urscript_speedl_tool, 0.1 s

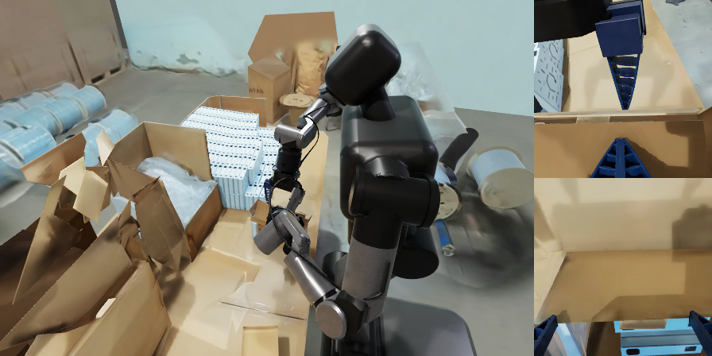R 52 794 874, -15 95 -27, 88 0 -47, 100. L 80 765 793, 19 53 83, 91 22 -35, 0. Camera 909, 0 60 80, 100 0 0

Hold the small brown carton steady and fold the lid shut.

speedl(in_tool([-0.005, 0.003, 0.001, 0.00, 0.00, 0.00]), a=5) # right
rq_move(0) # right
speedl(in_tool([-0.014, 0.008, 0.028, 0.00, 0.00, 0.00]), a=5) # left
rq_move(255) # left
